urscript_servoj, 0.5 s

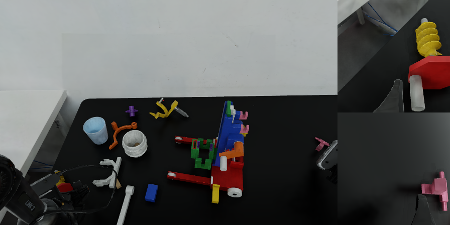R joints -38 119 -35 -41 -46 -50, 368 -450 57, 80 -5 -60, 48 -55 69, 43. L joints -22 108 -8 -57 -53 -6, 252 348 63, 62 45 -65, 59 -81 0, 75. Camera 20 25 635, 68 3 -73, -1 -100 -4
servoj([-0.6583, 2.0794, -0.6180, -0.7191, -0.8034, -0.8711]) # right
rq_move(145) # right
servoj([-0.3863, 1.8784, -0.1444, -0.9889, -0.9184, -0.1092]) # left
rq_move(64) # left

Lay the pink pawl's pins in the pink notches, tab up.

servoj([-0.6114, 2.1659, -0.7144, -0.6720, -0.8073, -0.8840]) # right
rq_move(144) # right
rq_move(62) # left
